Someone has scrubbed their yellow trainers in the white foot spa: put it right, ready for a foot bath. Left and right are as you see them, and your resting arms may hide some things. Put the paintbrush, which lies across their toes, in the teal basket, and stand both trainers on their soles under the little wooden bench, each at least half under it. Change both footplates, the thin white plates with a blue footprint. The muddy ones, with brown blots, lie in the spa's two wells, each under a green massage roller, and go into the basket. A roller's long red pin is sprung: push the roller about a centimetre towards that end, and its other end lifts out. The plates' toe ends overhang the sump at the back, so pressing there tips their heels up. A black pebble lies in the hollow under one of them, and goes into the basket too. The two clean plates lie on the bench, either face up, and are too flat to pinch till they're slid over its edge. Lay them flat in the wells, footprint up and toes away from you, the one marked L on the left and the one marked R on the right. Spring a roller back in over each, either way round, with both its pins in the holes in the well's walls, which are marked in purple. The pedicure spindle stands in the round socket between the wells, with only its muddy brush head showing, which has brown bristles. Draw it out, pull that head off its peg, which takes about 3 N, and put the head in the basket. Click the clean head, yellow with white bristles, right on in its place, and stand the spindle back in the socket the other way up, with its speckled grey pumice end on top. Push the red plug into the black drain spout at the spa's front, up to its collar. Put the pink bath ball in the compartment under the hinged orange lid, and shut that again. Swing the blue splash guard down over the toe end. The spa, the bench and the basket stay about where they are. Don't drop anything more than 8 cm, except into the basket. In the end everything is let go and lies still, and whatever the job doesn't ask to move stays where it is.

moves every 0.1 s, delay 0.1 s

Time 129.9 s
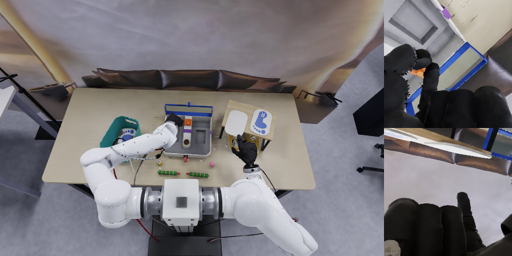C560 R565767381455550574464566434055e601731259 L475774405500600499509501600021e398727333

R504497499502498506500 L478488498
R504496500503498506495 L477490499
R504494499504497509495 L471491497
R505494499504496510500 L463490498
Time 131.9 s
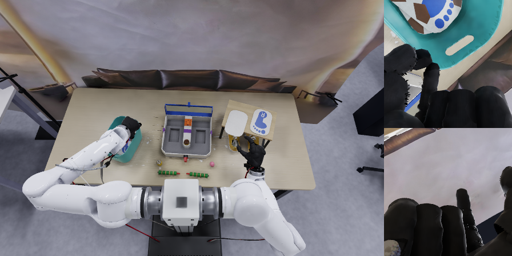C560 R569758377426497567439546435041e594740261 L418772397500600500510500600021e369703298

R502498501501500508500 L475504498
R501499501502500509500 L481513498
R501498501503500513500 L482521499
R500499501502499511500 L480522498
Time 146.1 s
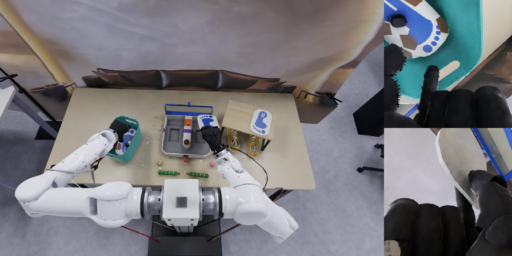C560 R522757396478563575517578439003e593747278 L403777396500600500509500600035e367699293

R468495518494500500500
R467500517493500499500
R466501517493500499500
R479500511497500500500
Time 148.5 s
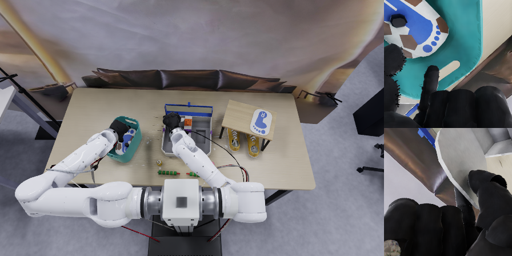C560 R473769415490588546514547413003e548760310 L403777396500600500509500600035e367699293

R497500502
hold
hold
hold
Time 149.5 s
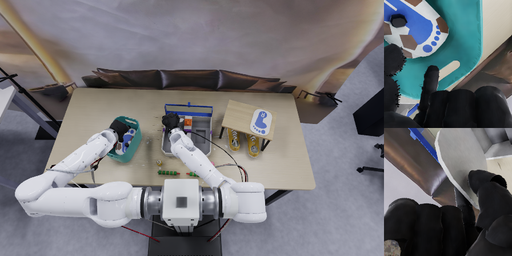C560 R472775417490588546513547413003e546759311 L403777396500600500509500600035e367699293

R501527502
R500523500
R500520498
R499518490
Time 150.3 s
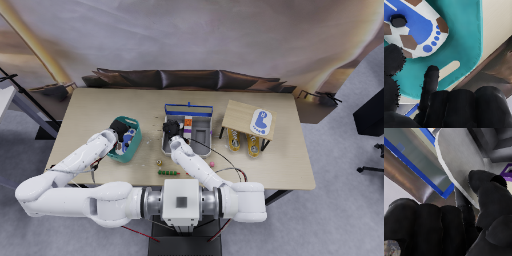C560 R471790414489587547512549413003e546760307 L403777396500600500509500600035e367699293

R502532481
R503532483
R503530486
R503527489
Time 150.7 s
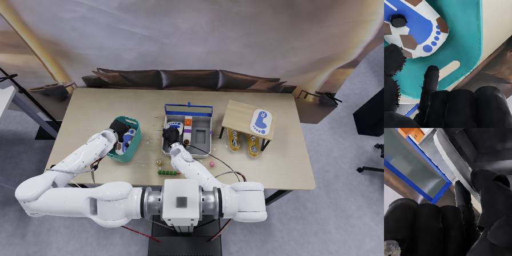C560 R471798408489587548513549414005e546761304 L403777396500600500509500600035e367699293

R503524490
R503522491497501499497
R503522491496501499497
R504520492496501499496
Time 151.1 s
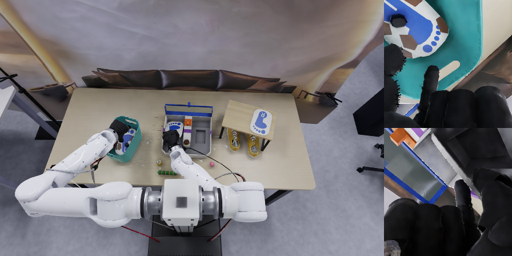C560 R470801407488586549512550414006e545762303 L403777396500600500509500600035e367699293

R504519492496500498496
R505517490495500498514
R506516488495500498505
R507514485496500498512
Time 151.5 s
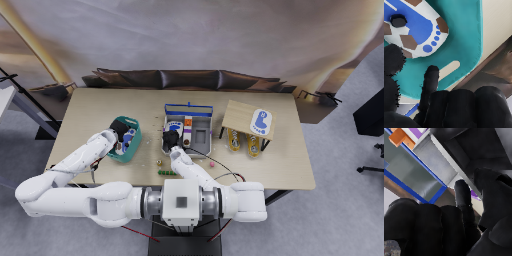C560 R471803406489587548512550414009e545762302 L403777396500600500509500600036e367699293

R506506486498500499511
R504501484498500499509
R501492486499500500505
R499481486
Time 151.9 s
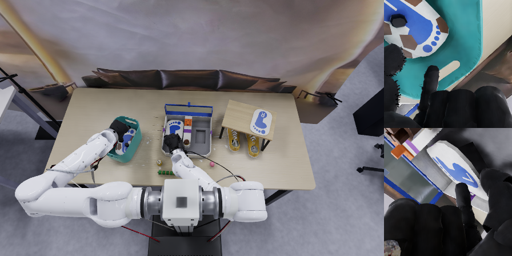C560 R473804401490588546512547412020e548762299 L403777396500600500509500600036e367699293

R500473486
R499474491
R499480494
R501491496
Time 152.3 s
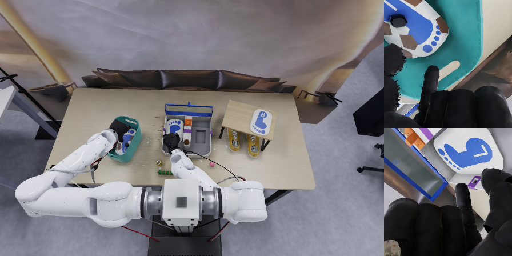C560 R472794398490588546512547412021e551763296 L403777396500600500509500600036e367699293

R501498498
R501503498
R501503498
R501503498
R501503498
R501502499
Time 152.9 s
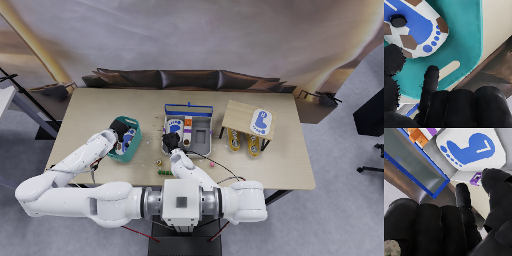C560 R472792397490588546512547412021e551763296 L403777396500600500509500600036e367699293

hold
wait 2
R508498500502502500500 L506495496500500498500
R515494499503505500500 L512490492501500497500
R523490499505508501512 L520484488502500496500
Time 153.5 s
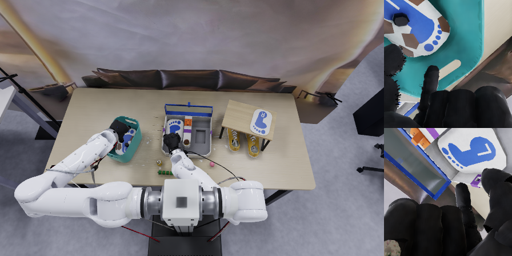C560 R474792397491588547511548413021e552763294 L405776395501600500509499600036e367697292

R528487500507509501512 L525481484502500494500
R532488499506509501506 L527480482502500494500
R519492499503506501500 L516488489501500497500
R520491500504506501510 L519496488500501498500
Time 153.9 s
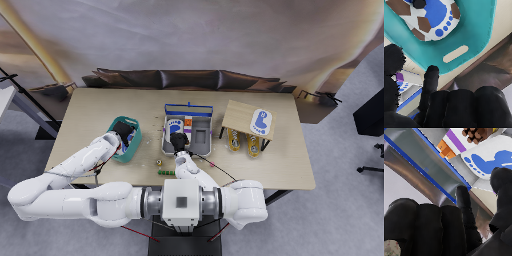C560 R485788397496584554501554416031e556763290 L414769389508600503508496600036e367693289

R526487500506508501510 L525500483500500498500
R533487499507510500505 L533502477500500497500
R521492499504507500500 L521503484
R521492499504506501510 L520509484
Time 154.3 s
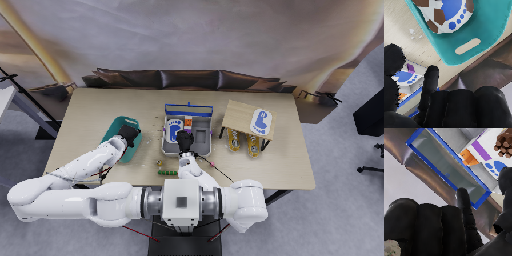C560 R495784397502579561492561421040e558762287 L423769384511599504507495600036e367693289

R528488500506508501510 L523514483
R534487499507509501506 L531518477499500500500
R522492499504506501500 L521513484
R523493499503505500507 L521515484498500500500
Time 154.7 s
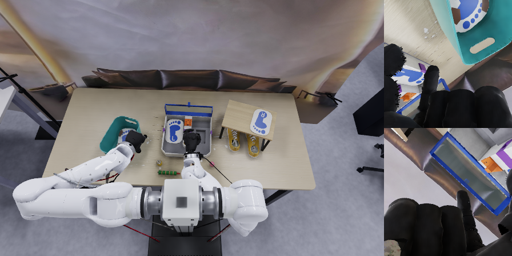C560 R505780397507575566484566427049e561762284 L432773378511599505507494600036e367698291

R529490498504506500507 L522519484499500502500
R536489498505507500500 L528523479498500501500
R523493498503504501500 L519516485
R524494498502503500506 L519516485498500500500
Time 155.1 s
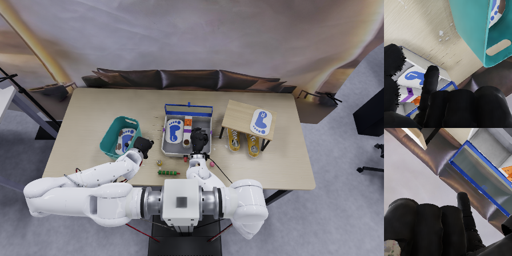C560 R516777396512571569478570432054e565761281 L440780372508600504506495600036e369706295

R530493497503503500506 L521520484499500502500
R536493496503504500500e513494485 L527525479
R524495497502503500500e504496487 L518518485
R524497496 L517517485498500501500
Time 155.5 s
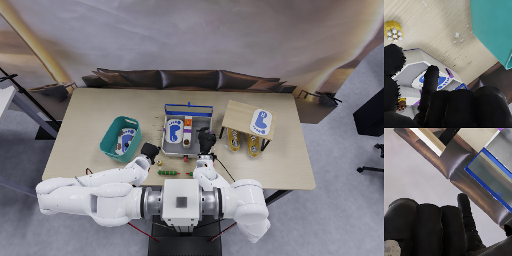C560 R527775395515569571476572435059e571758277 L448787367507600504506496600036e372716298

R530497495 L520520485499499503500
R537495495501501499500 L527525480498500502500e519536501
R525495497e509493489 L518518485e513525497
R525497496501500500505e510492487 L516518485497499501500
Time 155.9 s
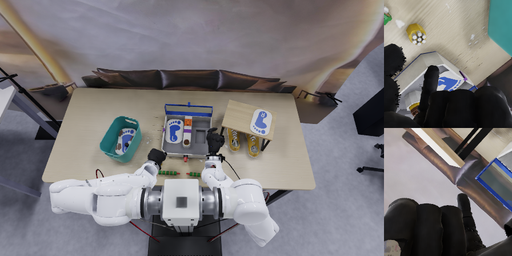C560 R538774394516569571476572435059e578755273 L456794362503600503506497600036e378726300

R531500493499499500505 L520519485
R539499493 L526524480498500502500
R523497496 L515516486
R523498496500498499500 L510510491e509514490
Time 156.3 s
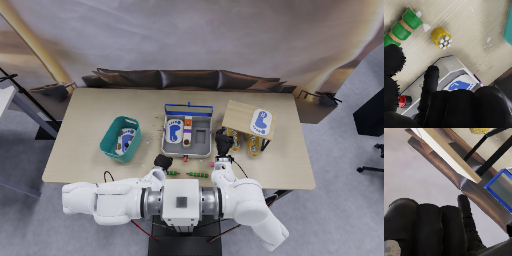C560 R549774392516569570477572434063e586750269 L464801356501600501505499600036e384735300

R530499494499497500500e517483487 L508508494e509513488
R539499493499498498500e519479484 L509511491
R524499495 L505507494
R524499495499498499500 L502503497
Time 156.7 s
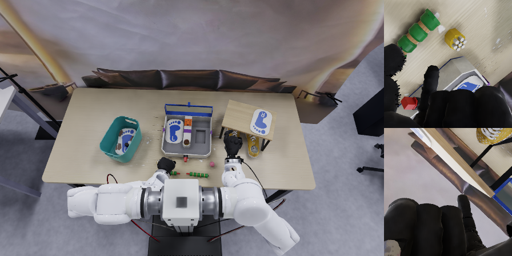C560 R560774390514570570479571433063e593743266 L467804354501600501505499600036e387740297

R530499493498497500500
R539499493498498498500
R523499496e507488492 Le502504492
R523500495499498498500e506488492 Le503505491
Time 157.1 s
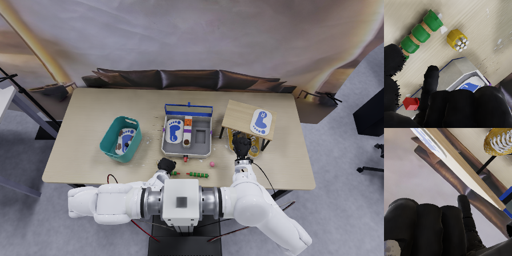C560 R572774388512572569482570430063e600735263 L468804353501600501505499600036e388740297

R530500493
R540501492499498498500
R525501495
R526501496498499498500
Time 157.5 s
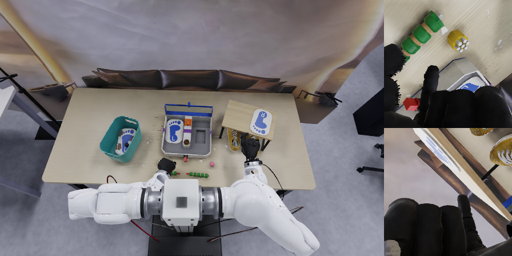C560 R582774386511572568485569429063e603730260 L468805353501600500505500600036e388741295

R530501495498497499500
R537500495499498498500
R524501497 Le502503493
R517501505 Le502504493
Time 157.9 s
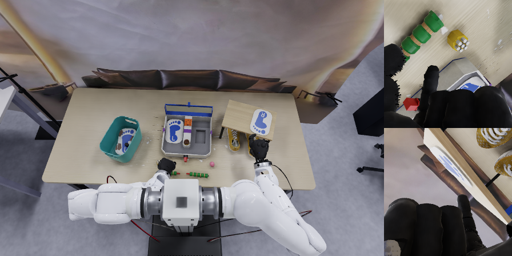C560 R593775385510574567489568427063e605725260 L468804353501600501505499600036e388741295

R514501511499499500500
R515500513
R513498512
R509499509
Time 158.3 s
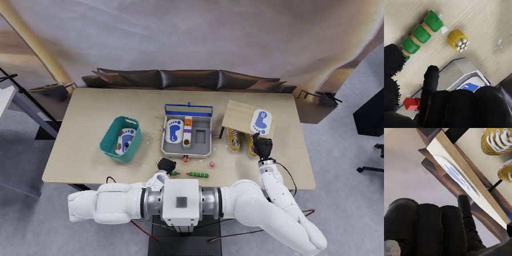C560 R599776388509575566490567426063e607725262 L468805353501600500505500600036e388742293

R505499508
R504500508
R503499509
R503499509
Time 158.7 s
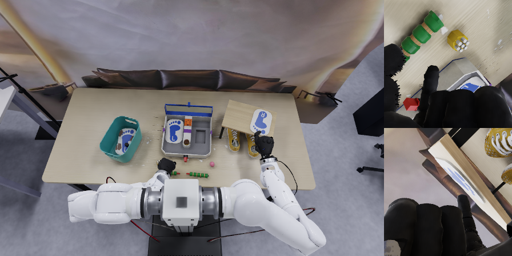C560 R601777391509575566490567426063e607726264 L468805353501600500505500600036e388742293

R503499508
R503499506
R502499504 Le502503495
R501499502 Le502503496
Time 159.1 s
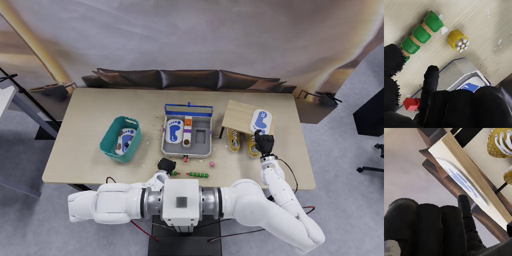C560 R602777393509574566490567426063e607727266 L468804353501600500505499600036e388742293

hold
hold
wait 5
R502501507 L500508501
R505502514 L500516501
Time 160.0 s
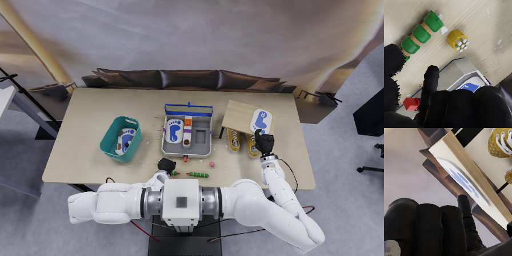C560 R602777394509574566490567426063e607728267 L468805353501600501505499600036e389742292

R507502522 L499523500
R509503525 L500526498
R507505519 L500520498
R504507511 L500513498
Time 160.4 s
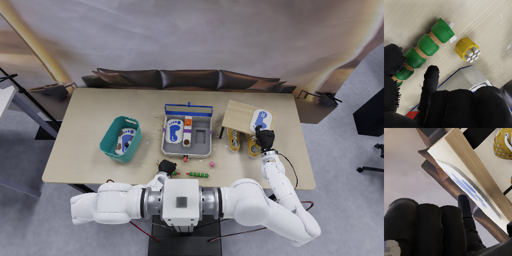C560 R604778402509574566490567426063e607731273 L468813354501600501505499600036e391744291

R501509504 L500505499
R500509501 L500502499
R499507500 L501500500500501501463e502502494
R499508499 L501500500500501501463e502502494
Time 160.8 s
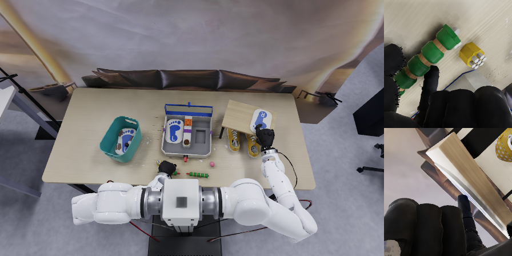C560 R605780404509574567490568427063e606733276 L468815354500600500505500600028e391745291

R499508498 L500500500500499500484
R500507497 L499500500500499500484
R498507493 L500500500500500500484
R496507489
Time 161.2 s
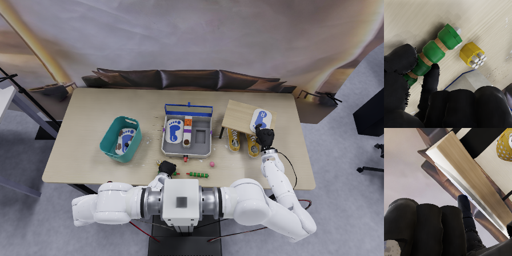C560 R605780404509573568490568428063e606734276 L468815354500600500505500600020e392745290

R494507484
R493507480
R493507479
R493507479
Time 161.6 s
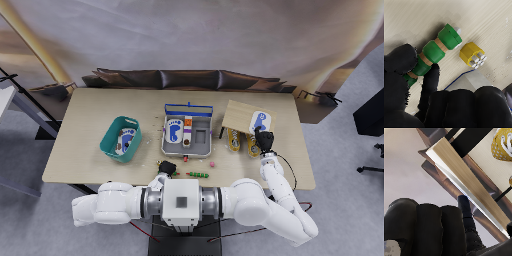C560 R603780399509573568490568428064e606732272 L468815354500600500505500600020e392745290

R493507479
R494507480
R496507486
R496506488
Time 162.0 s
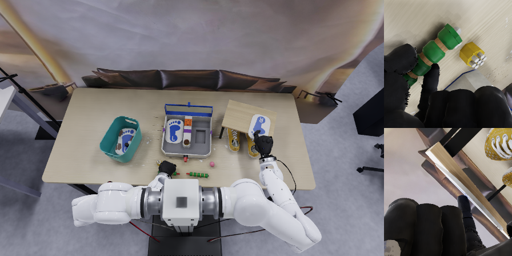C560 R601780393509573568490568428064e606730267 L468815354500600500505500600020e392745289

R496504488
R496503488
R498504492
R499501495
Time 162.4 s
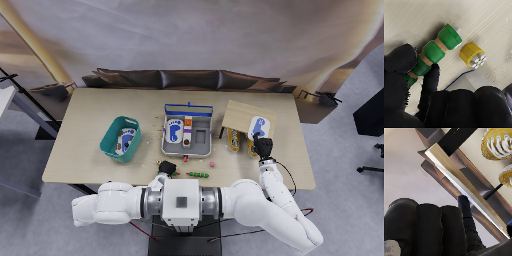C560 R600780390509574567490568427064e606728265 L468815354500600500505500600020e392745289

R500498497
R500495498
R500494499
R499496499
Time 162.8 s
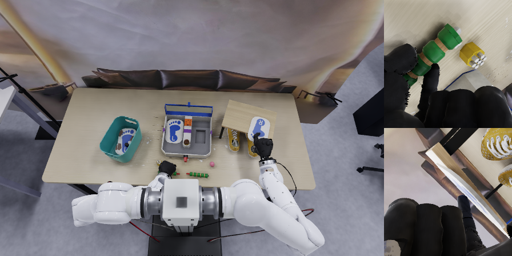C560 R600779389509574567490567427064e606727264 L468815354500600500505500600020e392746289

Le501501495
Le501501495
hold
hold
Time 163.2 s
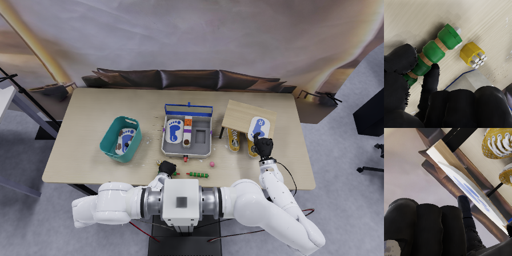C560 R600778389509574566490567427064e606727264 L468815354500600500505500600020e392746288

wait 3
R498500500502500500500 L500492500
R496500500504499499500 L500483500
R494500501507499499487 L502475510
R492500502509499499487 L503472521500500501490
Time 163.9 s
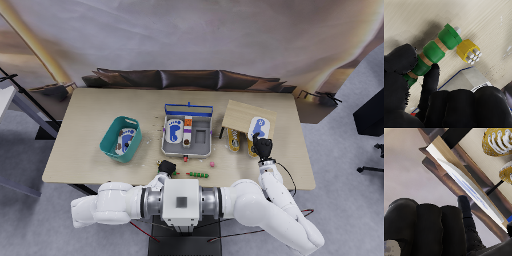C560 R599778389509571569491570429062e606728264 L468811354500600500505500600020e392745289

R492501501509499499495 L503472525
R493501501508499499493 L504473526502500501490
R494501502507499499492 L504474528501500502490
R494500502507499499500 L504474530
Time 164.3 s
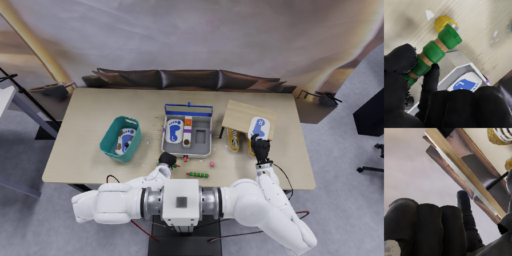C560 R595778389508562578494578438047e602733264 L468802362497600499505501600020e392745294

R497500501505499499500 L503481522
R499500502502500500491 L503483522502500501490
R500498503501500500491 L503482526501500503490
R500497503 L503477533
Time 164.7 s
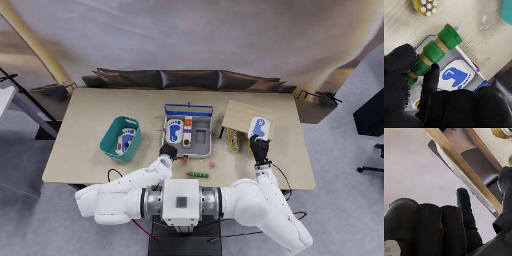C560 R594778390508558581495581442038e600736265 L469794372495600500505501600020e395746300

R500498503 L502484523
R500498502 L502489524501500502490
L502491530500500504490
L502487538501499504490
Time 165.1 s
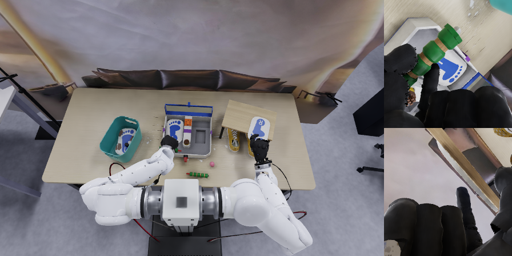C560 R594777390508558581495582442036e600736265 L470789382492600500506500600020e398746307

L501491526
R500500500501500500464 L501497525501500503490
R500500500501500500464 L501502531500500505490
R500500500500500500493 L502501538501500505490e521502519
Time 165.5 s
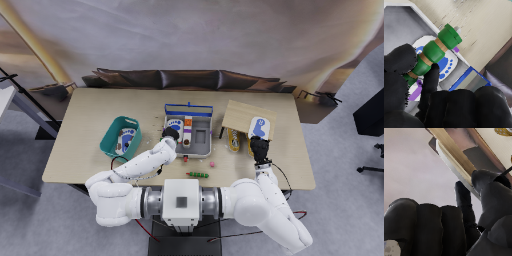C560 R594777390508557582495582443007e600736265 L470787393487599501505500600020e403746315

L502500525e515502511
L500503524500499503490
L500507531500499505490
L501507535501500505490
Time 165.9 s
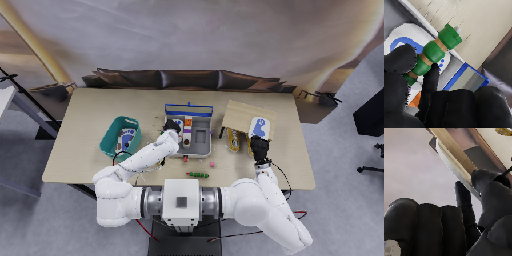C560 R594777390508557582495582443007e600736265 L470788405481598501505500600020e409747321

L501505524501500504490
L500508517500500503490
L501511515500500502490
L500512513500500502490
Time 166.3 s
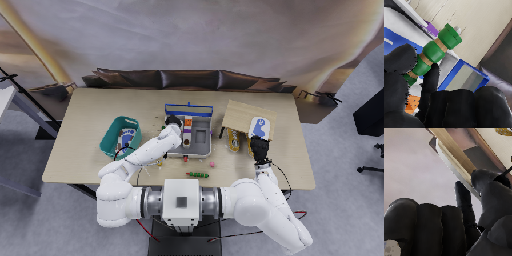C560 R594777390508557582495582443007e600736265 L471791414477597502505500600020e415746326

L500510511500500502490
L500507509
L500506505
L500507502
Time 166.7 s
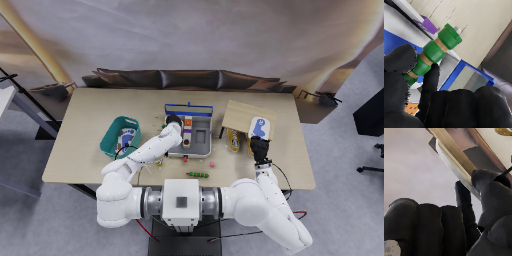C560 R594777390508557582495582443007e600736265 L470794418475597501505500600020e418746328

L500508500
L500509499
L500509499
L500506499
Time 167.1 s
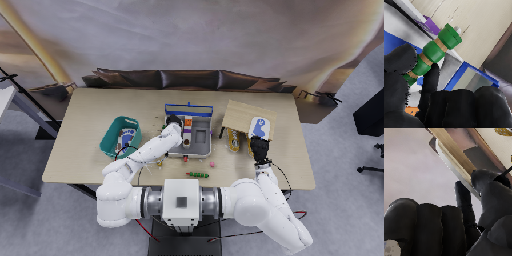C560 R594777390508557582495582443007e600736265 L470797419475597502505500600020e418746328

L501502499
L501500500
hold
hold
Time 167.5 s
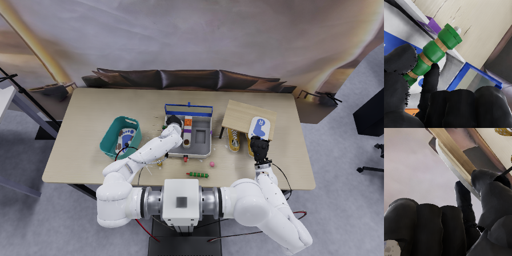C560 R594777390507557582495582443007e600736265 L471798419475597501505500600020e419746328

hold
R500493500 L500505501
R499486499 L501509502500500499490
R497475499 L502511501499500498490
R494468499 L504512500499501498490
R485468504 L505508500
